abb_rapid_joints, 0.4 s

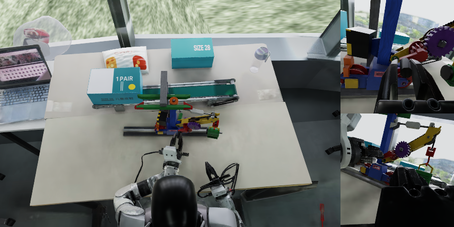R joints 24 -27 10 -16 2 -46 -2, 209 -127 127, 89 37 28, 29 -92 27, 0. L joints -38 25 -60 -13 -37 -8 58, 331 -20 133, 97 -22 5, -22 -95 21, 15. Camera -30 8 1063, 45 0 -90, -3 -100 -2
T_ROB_R: MoveAbsJ [24.4,-26.7,10.4,-16.3,2.3,-46.1,-2.4], vmax, fine, tool0;
T_ROB_R: g_MoveTo 0.0;
T_ROB_L: MoveAbsJ [-38.1,25.2,-59.9,-12.8,-36.8,-7.8,58.1], vmax, fine, tool0;
T_ROB_L: g_MoveTo 15.1;

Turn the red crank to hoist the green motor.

T_ROB_L: MoveAbsJ [-39.6,17.4,-61.3,-8.0,-32.6,-5.9,64.1], vmax, fine, tool0;
T_ROB_L: g_MoveTo 0.0;
